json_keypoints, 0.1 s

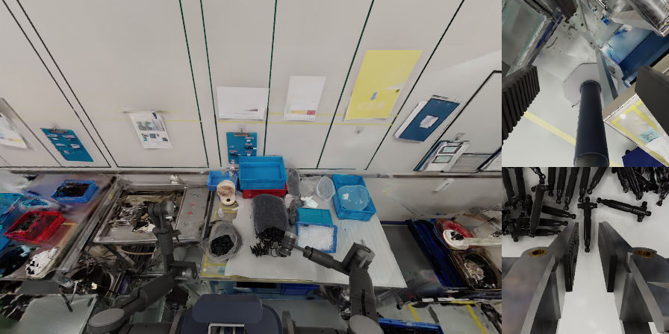R 470 -186 42, 37 6 -93, 14 -99 -1, 17. L 448 411 161, -6 -2 -100, 64 -77 -3, 74. Camera -49 -49 1315, 70 1 -71, 2 -100 1
{"right": {"points": [425.5, -193.3, 153.1, 467.5, -167.6, 42.1, 472.8, -203.8, 41.7]}, "left": {"points": [455.7, 412.5, 281.2, 478.5, 374.6, 160.1, 418.0, 446.6, 162.8]}}

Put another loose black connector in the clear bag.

{"right": {"points": [424.3, -193.5, 141.9, 466.2, -167.6, 30.9, 471.4, -204.9, 30.5]}}
